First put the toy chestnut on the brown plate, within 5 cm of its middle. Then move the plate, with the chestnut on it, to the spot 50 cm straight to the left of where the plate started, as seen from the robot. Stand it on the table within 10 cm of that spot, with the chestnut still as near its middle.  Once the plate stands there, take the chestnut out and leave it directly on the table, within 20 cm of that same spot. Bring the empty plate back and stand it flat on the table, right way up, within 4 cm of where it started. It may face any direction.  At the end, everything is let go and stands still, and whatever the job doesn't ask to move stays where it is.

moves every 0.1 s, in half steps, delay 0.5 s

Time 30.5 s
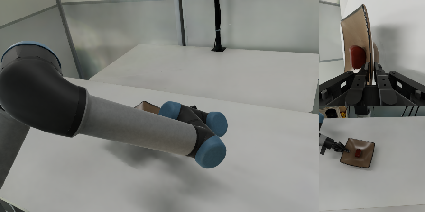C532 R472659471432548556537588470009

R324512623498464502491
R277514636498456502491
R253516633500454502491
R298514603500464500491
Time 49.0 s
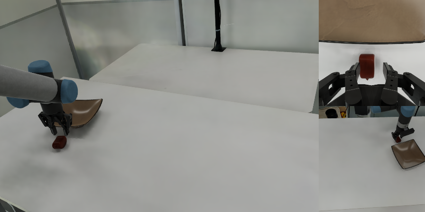C532 R382658488483598502597517480032

R557448549509500534500
R534470527505500519500
R516486515503500509500
R507494507
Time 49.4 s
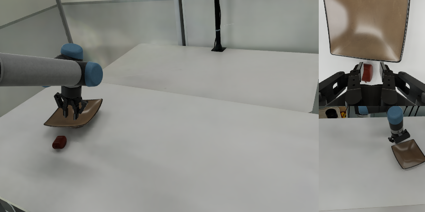C532 R393647498460591507589541481032

R503496505
hold
hold
hold
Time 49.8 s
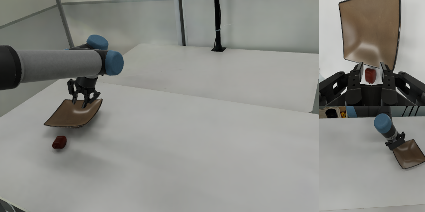C532 R400641503447584510583554483032

hold
hold
R503510505499498506500
R515534519500496524500
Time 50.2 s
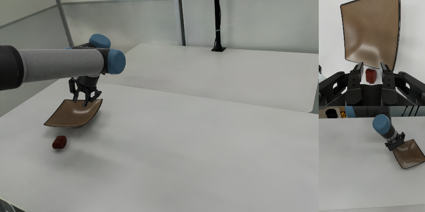C532 R400641504447584511582554483032

R533564537503492547500
R554590557508494568500
R575608568514498579500
R587610570518506580500
R580592559518510565500
R560564541513510546500
R539540526510508528500
